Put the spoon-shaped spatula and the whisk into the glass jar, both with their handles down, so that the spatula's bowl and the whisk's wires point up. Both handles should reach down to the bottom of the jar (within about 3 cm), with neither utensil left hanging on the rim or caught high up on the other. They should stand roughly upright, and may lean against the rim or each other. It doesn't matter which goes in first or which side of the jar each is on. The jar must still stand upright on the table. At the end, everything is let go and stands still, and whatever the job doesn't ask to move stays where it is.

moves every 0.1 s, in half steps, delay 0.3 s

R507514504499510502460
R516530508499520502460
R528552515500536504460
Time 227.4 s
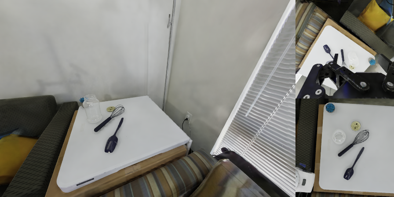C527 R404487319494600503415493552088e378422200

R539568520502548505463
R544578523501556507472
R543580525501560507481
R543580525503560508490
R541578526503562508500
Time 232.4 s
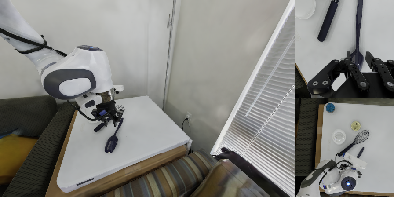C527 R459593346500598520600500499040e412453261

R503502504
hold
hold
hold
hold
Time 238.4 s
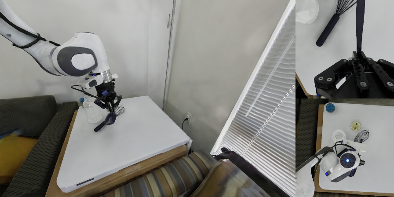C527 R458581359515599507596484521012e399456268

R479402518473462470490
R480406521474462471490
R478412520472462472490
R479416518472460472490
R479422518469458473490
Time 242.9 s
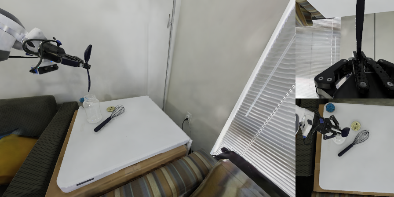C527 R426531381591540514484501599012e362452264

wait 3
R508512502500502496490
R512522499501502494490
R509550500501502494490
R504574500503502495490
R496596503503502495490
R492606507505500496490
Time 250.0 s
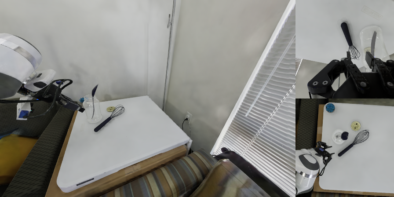C527 R422579355541580544423505564039e379445260

R512558506493482519500
R512554506494484517500
R510548503494486517500
R511540501494488515500
R508536502494490512500
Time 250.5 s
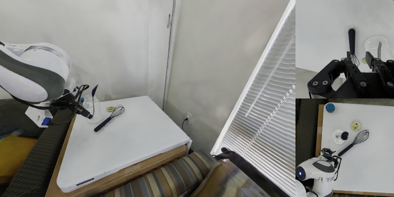C527 R429587352527586543414501550039e394450265

R506534501494490511500
R504532500494488511500
R505534498494488511500
R504530497494490511500
R502526496495492509500
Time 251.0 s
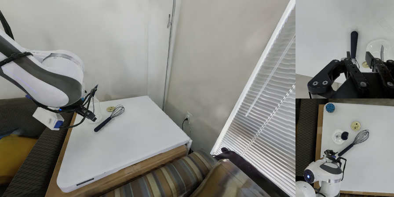C527 R432591353520588543411498546039e402454266

R497522496496494507500
R492518498497496505500
R491518495497496505500
R491516495497496505500
R496516495497498505500
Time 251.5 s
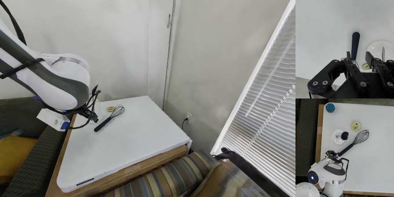C527 R434592353517589542410497543039e405457267

R499512497
R501508498
hold
hold
R497496501
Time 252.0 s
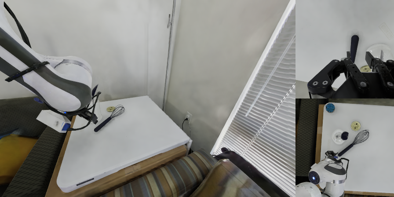C527 R433595352514590542409496541039e406458268

R497496501
R500496500
hold
hold
hold
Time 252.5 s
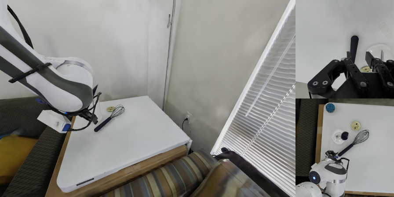C527 R433595353514590542409495541039e407459268

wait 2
R503518508
R506540519
R510560528
R510572532
R511576535
R509560530
R509550530
R510540528
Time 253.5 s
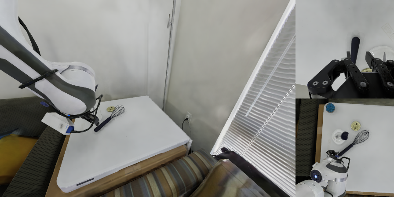C527 R434600355514590541409495541039e407463270

R511534526
R511532522
R510530519
R511530517
R511530517
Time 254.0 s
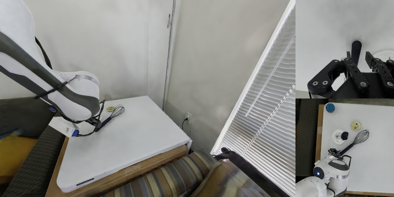C527 R434607358514590541410494542039e408470274

R510530516
R511526514
R511520510
R510516507
R509512505
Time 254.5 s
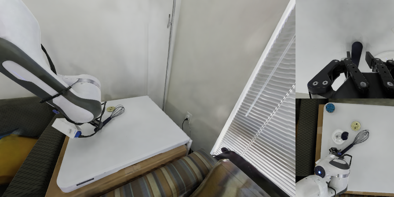C527 R434610360514590541410494542039e409473275

R509510505
R509510505
R509510505
R508508502
R504506500
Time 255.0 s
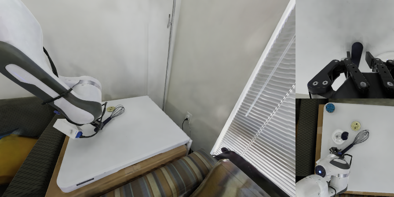C527 R434611360514590541410494542039e409475275

hold
hold
R498496504
R496496503
hold
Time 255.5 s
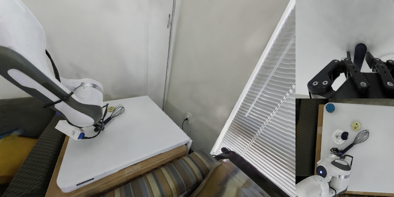C527 R436613360514590541409495542039e410476276

hold
hold
hold
hold
R501498498500500500461
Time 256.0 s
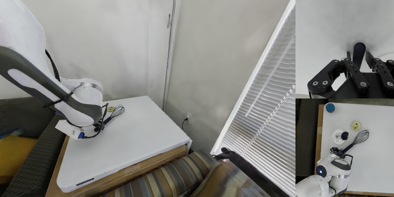C527 R435613361514590542409495541039e410476276

R501498498500500500461
R501498498500500500463
R501498498500500500472
R499498497500500500477
R499498497500500500477
R499498497500500500477
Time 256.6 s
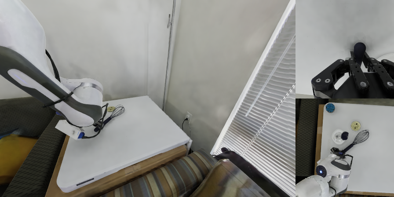C527 R436613361514590542409495541023e410476276

hold
hold
hold
hold
R501482489
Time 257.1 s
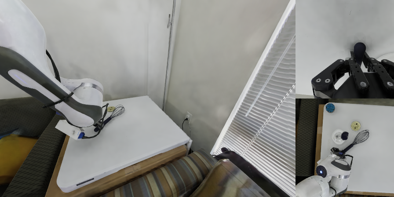C527 R436613361514590542409494542023e411476275

R504466479
R510464451
R516466425
R518472422
R521480407
R521486403
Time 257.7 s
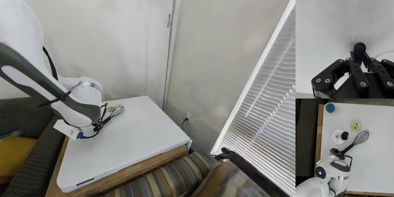C527 R436610359514590542409495542023e413473273

R513490414
R510494420
R510496429
R507498438
R507498452
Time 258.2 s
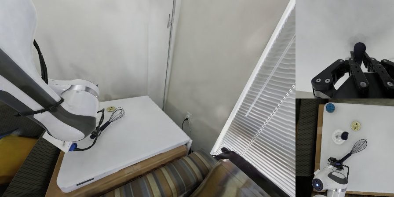C527 R440608344514590542409495541023e426464261

R506502463
R504506471
R504508475
R505510478
R506510480501506503490
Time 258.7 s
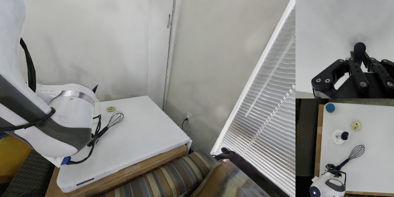C527 R441609334514590542408495540023e432462254

R505514487501506503490
R504518493501506503490
R502520496500506504490
R500518500500506504521
R500518500502506505521
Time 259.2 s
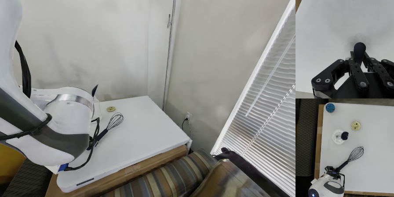C527 R441610331515590542408497539023e434462252

R500516500502506505521e511516501
R500516500502506505514
R499518497499506506506
R500518496499506506500
R499518497499506506500
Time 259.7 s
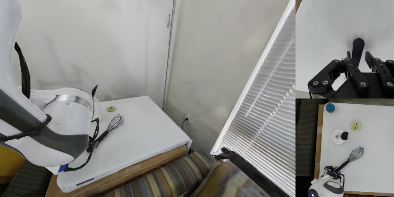C527 R441610331515589542408497539041e435462251

R503514499
R505508503
R507504504
R503500504
hold
